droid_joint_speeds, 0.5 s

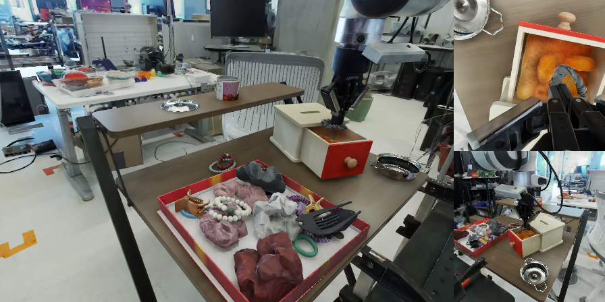R joints -20 30 6 -117 -7 148 1, 579 -142 126, -1 -1 -100, 15 99 -1, 7. Camera 278 428 336, 69 -55 -46, -61 -79 4

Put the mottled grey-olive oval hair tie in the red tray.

[0.00, 0.01, 0.00, 0.00, 0.00, 0.00, 0.00, 1.00]
